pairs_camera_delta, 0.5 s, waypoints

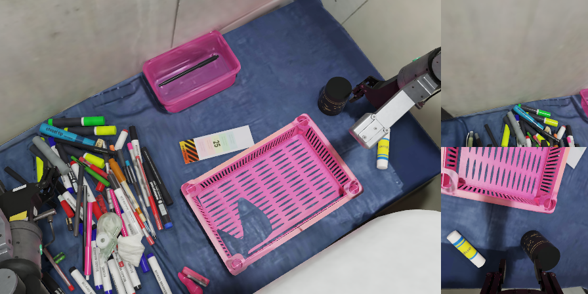R 279 -78 866, -23 18 96, -66 -75 -2, 41. L -312 49 707, -31 -49 82, 92 -36 13, 70. Camera 900, 0 -35 -94

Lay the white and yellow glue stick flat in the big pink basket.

R: position x=+62 y=+55 z=+22 rotation rx=-4.6 ry=+2.5 rz=-35.0 grip=-1
